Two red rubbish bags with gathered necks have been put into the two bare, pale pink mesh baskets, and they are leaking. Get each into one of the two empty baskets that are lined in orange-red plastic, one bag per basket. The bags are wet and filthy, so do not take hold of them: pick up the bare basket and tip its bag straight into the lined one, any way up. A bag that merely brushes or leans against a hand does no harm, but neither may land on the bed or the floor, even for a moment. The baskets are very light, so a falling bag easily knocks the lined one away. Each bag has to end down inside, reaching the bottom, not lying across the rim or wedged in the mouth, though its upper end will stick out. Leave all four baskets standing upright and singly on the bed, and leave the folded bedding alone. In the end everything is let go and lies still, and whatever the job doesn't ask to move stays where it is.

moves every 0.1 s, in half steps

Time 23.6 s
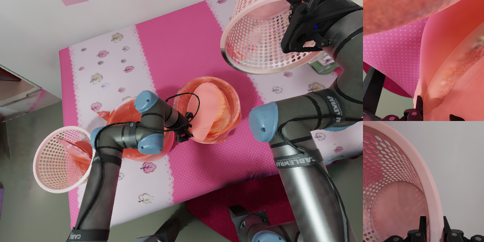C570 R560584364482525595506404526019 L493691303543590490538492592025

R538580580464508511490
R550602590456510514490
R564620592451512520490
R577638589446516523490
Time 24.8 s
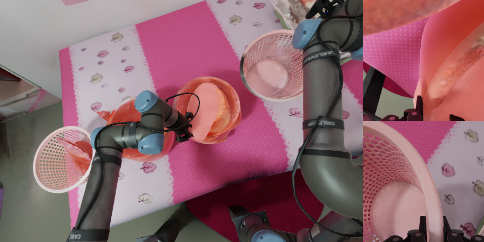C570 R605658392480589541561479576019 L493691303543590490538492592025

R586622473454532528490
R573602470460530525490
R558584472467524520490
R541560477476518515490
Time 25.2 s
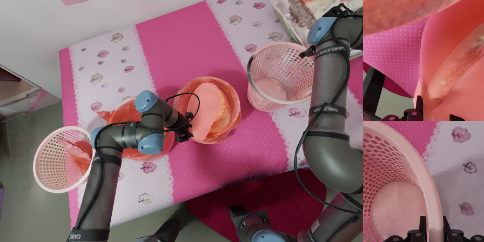C570 R619679386470593520576511563019 L493691303543590490538492592025

R526538485485510510490
R511518493493506505490
R504508499
hold
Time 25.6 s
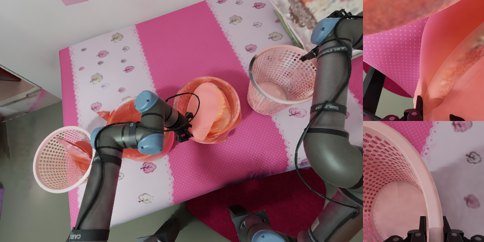C570 R622682385468593517578516560019 L493691303543590490538492592025

hold
hold
R501510494
R502522488
R502530482
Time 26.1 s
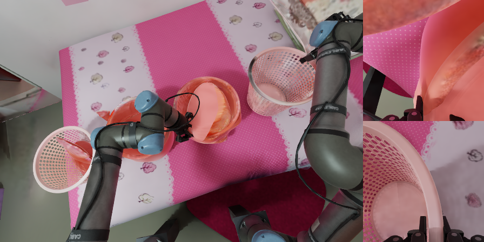C570 R622685384468593516578517560019 L493691303543590490538492592025

R502524482
R502524482
R502514486
R501508492
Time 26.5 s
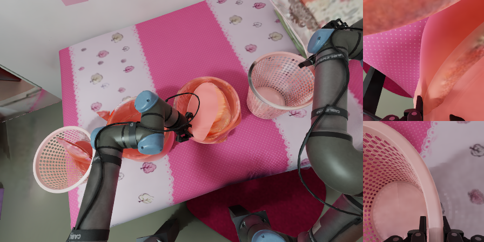C570 R622689381468593516578517560019 L493691303543590490538492592025

R500504498
R500504500498500500525 L500500500500500500513
R500500500498500500525 L500500500500500500513
R504482503498500500540 L500482500500500500512
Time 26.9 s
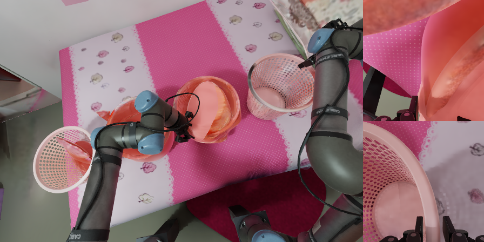C570 R622689381468593516578517560034 L493691303543590490538492592038

R503468505500500500540 L498462498
R509436507500500500540 L494430487
R511420508500500500533 L489412476
R508406501500500500520 L483402465500500500540
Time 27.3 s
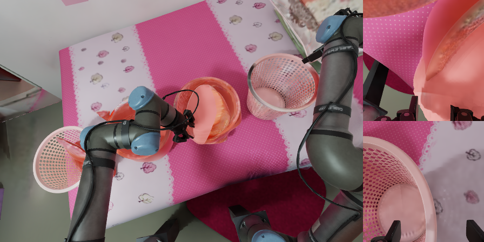C570 R623677382468593516578517560083 L492678300543590490539492592038

R499408490500500500508 L479404459500500500540
R471422474495508503500 L451416461508512499540
R446436464491518507500 L426426468518524500535
R425444458487526508500 L406434475524532499523
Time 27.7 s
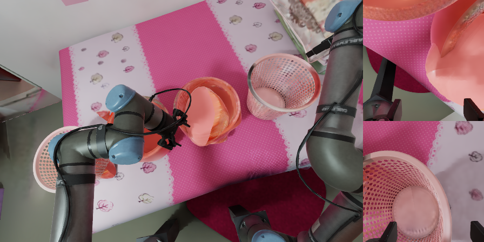C570 R618663378467593515582521553087 L483664293542590491547486587082

R425438456487526508500 L409432473524532499511
R425440458485526506500 L409432473522534499500
R425440458485524506500 L409432473522534499500
R425440458485524506500 L407434473522534499500
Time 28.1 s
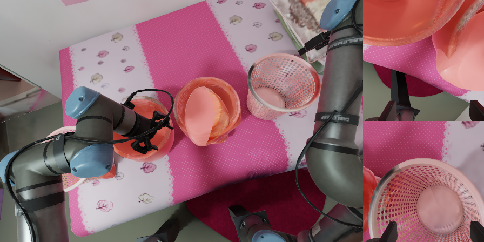C570 R604653370465593512588528537087 L466651289542591495564474572087

R425440456485524506500 L407434473522534499500
R444456466489520505500 L432450481518524500500
R463472479494512503500 L455468488512516502500
R480484487495508503500 L473480492506508501500
